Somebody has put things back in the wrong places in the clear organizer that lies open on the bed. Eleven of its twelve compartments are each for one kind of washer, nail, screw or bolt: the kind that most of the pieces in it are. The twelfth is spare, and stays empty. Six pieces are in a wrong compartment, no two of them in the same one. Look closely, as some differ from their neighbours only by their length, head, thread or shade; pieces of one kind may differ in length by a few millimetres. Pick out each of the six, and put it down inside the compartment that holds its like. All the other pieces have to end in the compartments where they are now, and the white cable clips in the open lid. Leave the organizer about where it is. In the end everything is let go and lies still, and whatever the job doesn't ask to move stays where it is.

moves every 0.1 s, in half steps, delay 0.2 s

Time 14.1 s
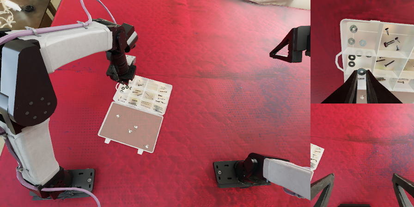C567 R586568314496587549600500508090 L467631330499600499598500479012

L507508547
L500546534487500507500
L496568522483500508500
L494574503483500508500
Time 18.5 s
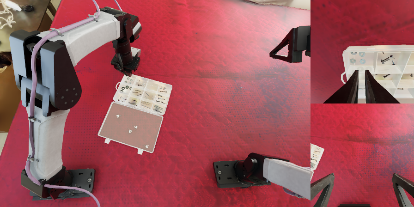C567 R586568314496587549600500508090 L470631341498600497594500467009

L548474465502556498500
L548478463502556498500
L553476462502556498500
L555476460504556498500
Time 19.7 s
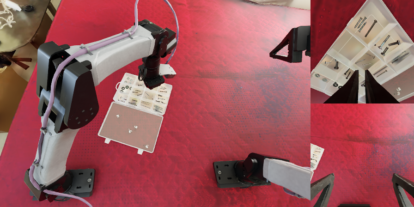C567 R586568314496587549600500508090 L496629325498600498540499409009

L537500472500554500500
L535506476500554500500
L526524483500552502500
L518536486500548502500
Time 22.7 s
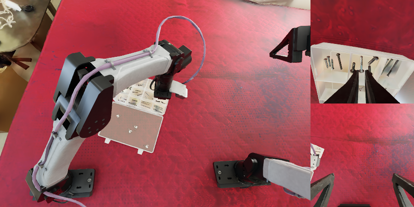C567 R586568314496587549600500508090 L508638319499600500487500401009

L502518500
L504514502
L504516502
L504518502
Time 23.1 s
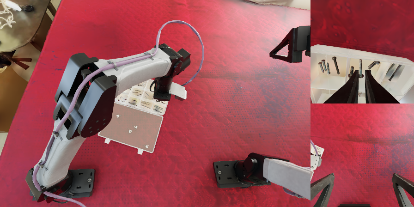C567 R586568314496587549600500508090 L508640319499600499487499401009

L502518500
L502512500
L502506500
L502504500
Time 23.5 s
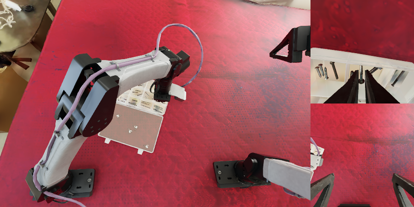C567 R586568314496587549600500508090 L508643319499600500487500401009

L502504500
L502504500
L502504500
L502504500
hold
L500502500500500500491
L500500500500500500491
hold
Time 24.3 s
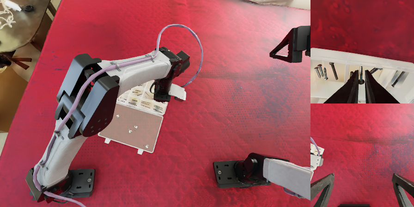C567 R586568314496587549600500508090 L508643319499600500487500401006

hold
L500478496
L500458498
L500428498
L500400498
L494414499
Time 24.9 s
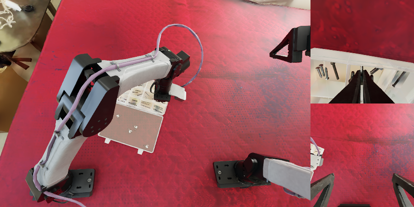C567 R586568314496587549600500508090 L508642319499600500487500401003

L482438496
L475456493
L476458495
L486450500
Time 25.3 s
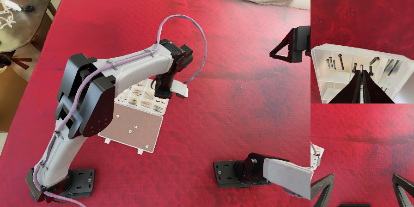C567 R586568314496587549600500508090 L509637319498600499486499401003

L495444506505500494498
L499444510505498492498
L499444510505498492498
L499444510505498492498
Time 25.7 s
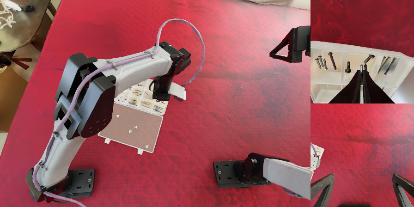C567 R586568314496587549600500508090 L507638317496600497485497401003

L499448510505498492498
L499462508503498494498
L500482504
hold
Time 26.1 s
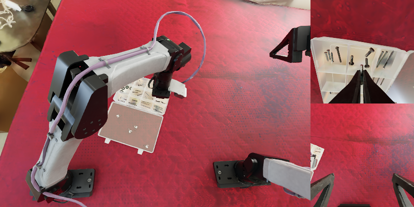C567 R586568314496587549600500508090 L507632319499600500486499401003

L500508496
L500510498
L502510500
L502510500
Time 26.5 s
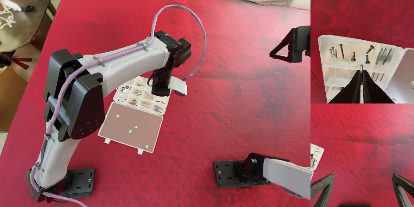C567 R586568314496587549600500508090 L506630319500600500486500401003

L502508500
L502508500
L500508500
L500510500
L500510498
L500510498
L500510498
L500506500
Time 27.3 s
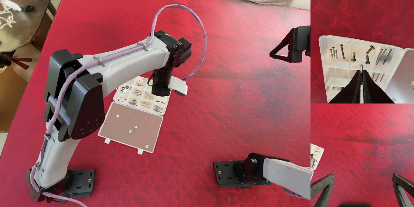C567 R586568314496587549600500508090 L507630319500600500486500401003

L500504500
hold
hold
hold
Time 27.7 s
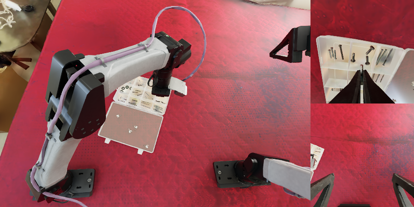C567 R586568314496587549600500508090 L506631319500600499486499401003

L480482500502504500498
L458462501502508500498
L429462502502510500498
L413452508504510496498
L416452513507510495498
L422460514509512493498
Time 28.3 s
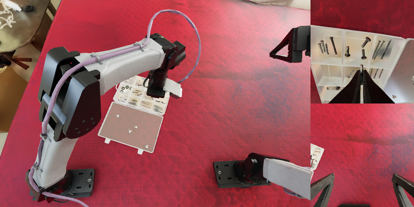C567 R586568314496587549600500508090 L500632318497600496484495401003

L422470512509514495498
L417476507507514495498
L440474512509510495498
L440474512509510495498
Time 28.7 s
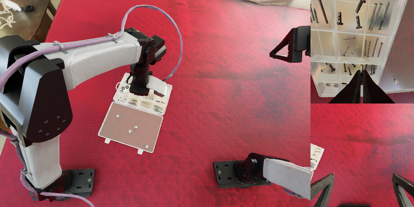C567 R586568314496587549600500508090 L485630318497600496480495402003

L434478511509512495498
L425482504506512497498
L429494508508512497498
L445502510508514497498
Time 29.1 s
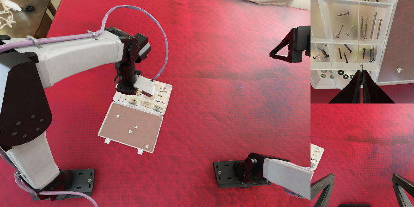C567 R586568314496587549600500508090 L475630319498600496477495403003

L459508508508514497498
L477510508508512497498
L489508507508508497498
L497506508508504497498
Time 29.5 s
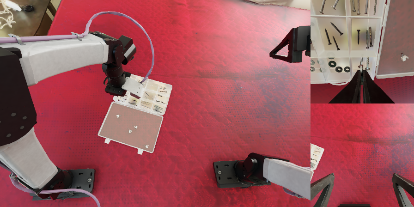C567 R586568314496587549600500508090 L465634319498600495473495404003

L497504508508502497498
L496506504506502499498
L496506502
L494508501
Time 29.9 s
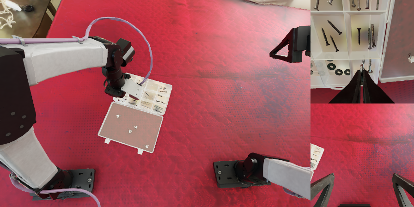C567 R586568314496587549600500508090 L465636320500600498470498405003

L494512499
L492514497
L492510495500500502514
L492508495500500502508
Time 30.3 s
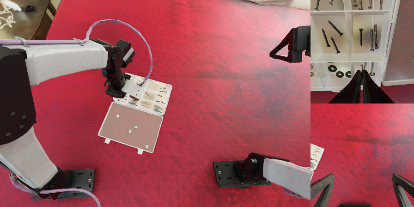C567 R586568314496587549600500508090 L466638321501600499470500405003

L492506495
L491506493
L491504493
L491504493
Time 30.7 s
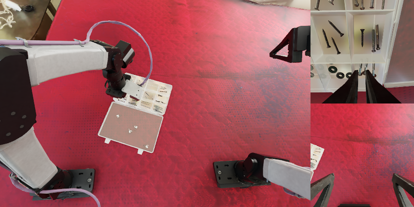C567 R586568314496587549600500508090 L466638321501600500470501405011

L491502493
L494500497
L494498499
L496498502
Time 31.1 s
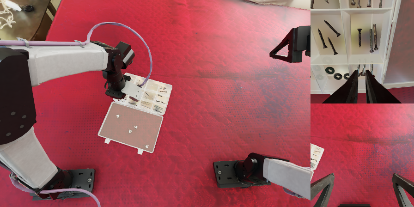C567 R586568314496587549600500508090 L465639320501600500470500405011

hold
hold
hold
hold
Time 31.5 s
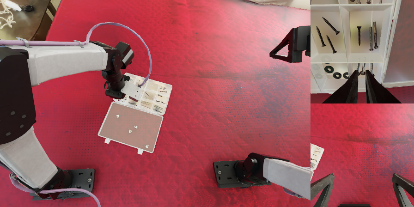C567 R586568314496587549600500508090 L465639320500600500470500405011

L500476498
L500454498
L502444500
L505434507
L520432504508500497509
L532436498509500495509
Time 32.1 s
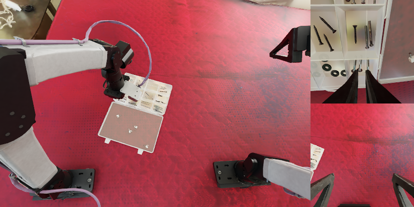C567 R586568314496587549600500508090 L464637319499600497470497405011

L553452492511502495505
L566468489511500495500
L559476492511500495500
L548486499511496495491
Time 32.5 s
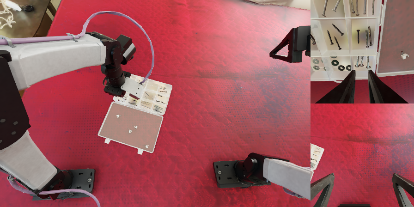C567 R586568314496587549600500508090 L466631319499600499469499405019

L542492507513496493491
L539498510513496493495
L533498510513496493500
L524506505509498495500
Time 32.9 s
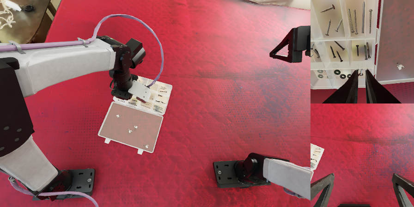C567 R586568314496587549600500508090 L473631316499600501467500405011

L516510504506496497500
L511512505506498497500
L513514506504498496500
L513516506
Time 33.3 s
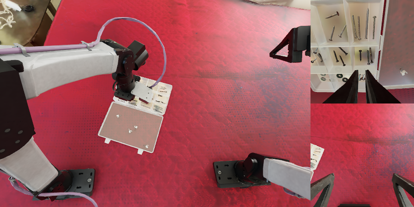C567 R586568314496587549600500508090 L476633317501600504468504405010

L513516506
L512516503
L510514501
L510510501
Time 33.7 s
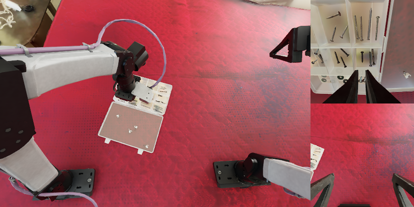C567 R586568314496587549600500508090 L476634317501600505468506405010

L510506501
L508506499
L506504499
L504502498
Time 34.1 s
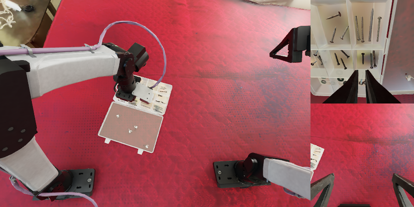C567 R586568314496587549600500508090 L477635317502600506468506405010

hold
hold
hold
L500512498
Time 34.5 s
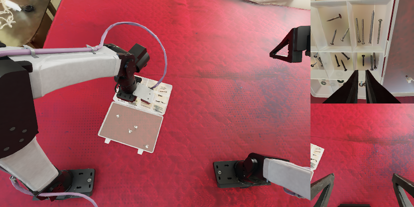C567 R586568314496587549600500508090 L477635317502600506469506405010

L500524496
L500524496
L502524498
L504518502
L504516504
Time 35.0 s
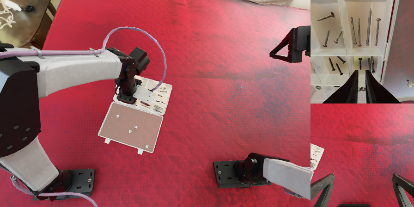C567 R586568314496587549600500508090 L477639316501600505469505405010

L504512502
L504512504
L502514502
L502516502
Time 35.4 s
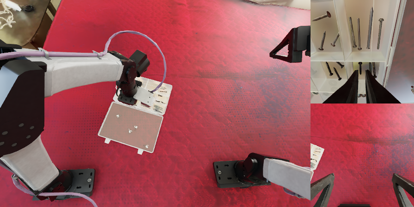C567 R586568314496587549600500508090 L477641317502600505469506405010

L502512500
L502506502
L502504502
L502504502
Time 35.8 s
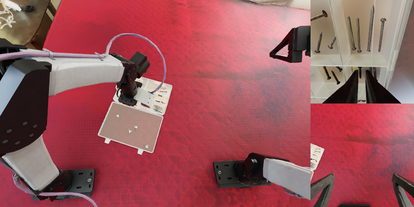C567 R586568314496587549600500508090 L477643316502600505469506405010

L502504502
L502504502
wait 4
L500502500500500500490
L500500500500500500490
hold
L502498504
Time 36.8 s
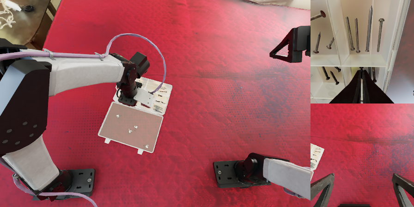C567 R586568314496587549600500508090 L477643316502600505469505405002

L502478504
L502456504
L502428504
L503400508
L505408513
L505426513
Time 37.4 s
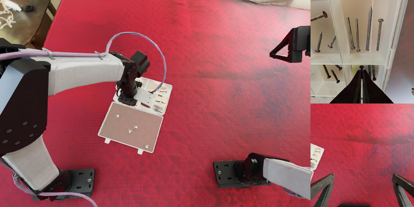C567 R586568314496587549600500508090 L477641316501600504469504405002

L503450510
L499462506
L499466506
L498472504
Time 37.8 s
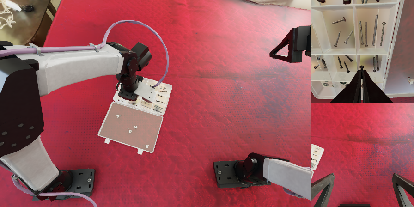C567 R586568314496587549600500508090 L479635319502600505469506405002

L498474502
L498474504
L498474504
L498476504
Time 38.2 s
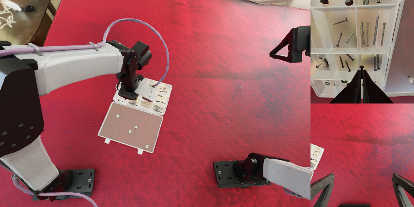C567 R586568314496587549600500508090 L479634319502600505469506405002

L498482500
L498486500
L498488502
L500488504
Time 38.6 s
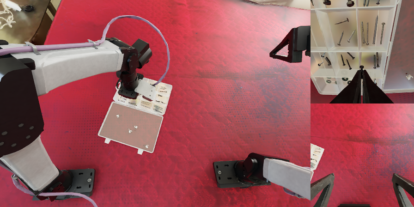C567 R586568314496587549600500508090 L479633319501600504469505405002

L502488504
L502490504
L502496504
hold
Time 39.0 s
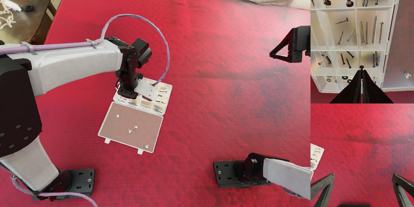C567 R586568314496587549600500508090 L479631319502600505469505405002

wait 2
L503494512
L508484521
L512492534
L512512536
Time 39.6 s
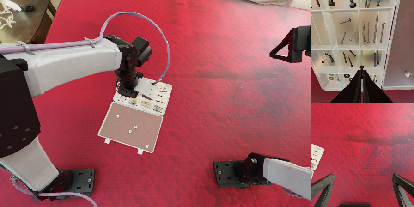C567 R586568314496587549600500508090 L479630319502600506469506405002

L503538527491500507499
L496552520489500507499
L491560507489500507499
L492562503491500505499
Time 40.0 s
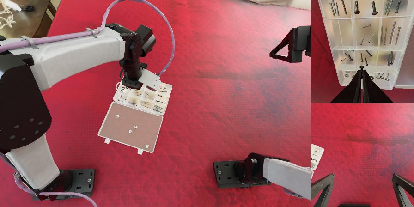C567 R586568314496587549600500508090 L483626327505599510468511406002

L494558499494500503499
L496558500494500503499
L492560495494500503499
L491562493494500503499
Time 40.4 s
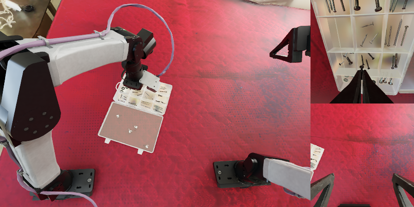C567 R586568314496587549600500508090 L483630328504600509468510406002

L491562491493500505499
L491552493494498503499
L493552493494498503499
L491554491492498503499
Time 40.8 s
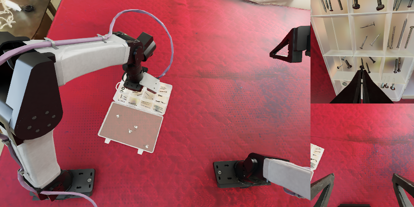C567 R586568314496587549600500508090 L483634329504600509468510406002

L491556491491500505499
L489552489491500505514
L489546489491500505508
L489542489492498503500
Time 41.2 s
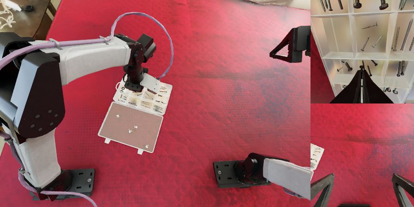C567 R586568314496587549600500508090 L484636329504599509468510406003

L489540489492498503500
L489540489492498503500
L489534489494500503500
L495520493
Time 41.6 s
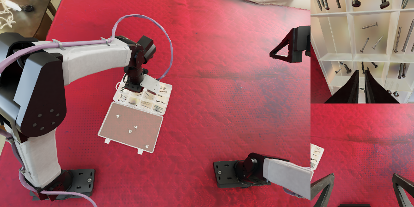C567 R586568314496587549600500508090 L483638329503600509468509406009

L500506498
hold
hold
hold
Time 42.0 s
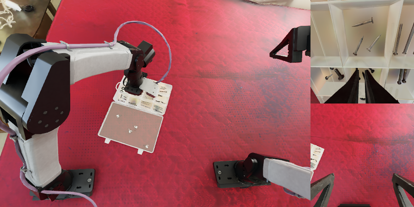C567 R586568314496587549600500508090 L482641328502600506468507405009

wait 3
L500478498
L500456498
L500440498
L502426504
L505420513498484498512
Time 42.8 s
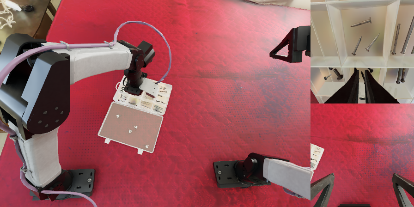C567 R586568314496587549600500508090 L482641327501600505468505405009

L506420519496470500512
L507436527492458499506
L503468525486450502500
L496504518477448506491
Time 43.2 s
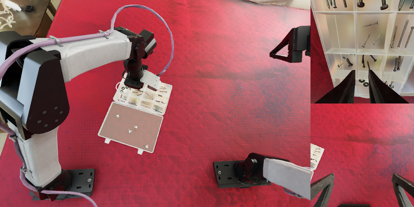C567 R586568314496587549600500508090 L484631331503600506474507404020

L494516513475446505491
L494506503481460504500
L496502500483460504500
L498502500485458504500
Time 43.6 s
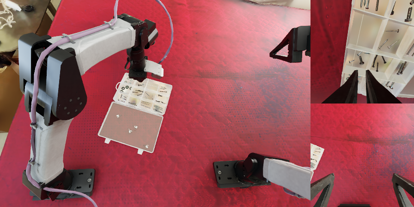C567 R586568314496587549600500508090 L485630337502600501494501400012

L502504502488466503500
L496512496490476503500
L493510489492486503500
L497510492496490502500
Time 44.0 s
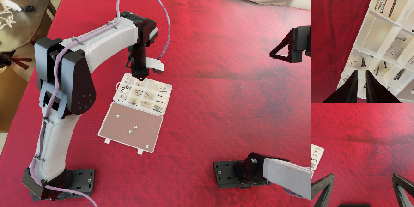C567 R586568314496587549600500508090 L485632339502600495513495401012

L497514494496494502500
L497520494498494502500
L500516500
L498512500
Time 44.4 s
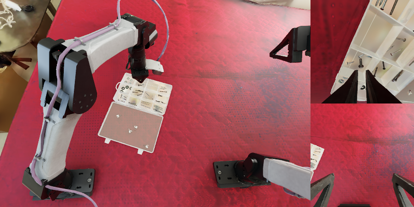C567 R586568314496587549600500508090 L484634337501600493516493402012

L502504504
hold
hold
hold
